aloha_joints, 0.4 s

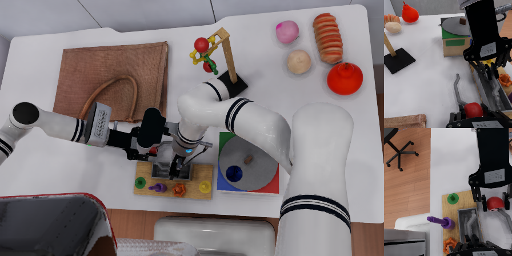R joints 58 106 -142 -61 -87 -60 139, 230 28 60, -27 43 -86, 95 -3 -32, 7. L joints -29 -99 117 53 -96 -66 102, 287 96 47, -5 -67 -74, -100 7 0, 33. Camera 134 -204 831, 25 23 -94, 5 -97 -22
[-0.513, -1.719, 2.039, 0.919, -1.681, -1.150, 1.783, 0.62, 1.020, 1.842, -2.484, -1.056, -1.518, -1.053, 2.427, 0.13]

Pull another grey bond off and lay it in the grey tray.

[-0.513, -1.719, 2.039, 0.919, -1.681, -1.150, 1.783, 0.00, 1.016, 1.899, -2.477, -0.947, -1.493, -1.058, 2.346, 0.00]
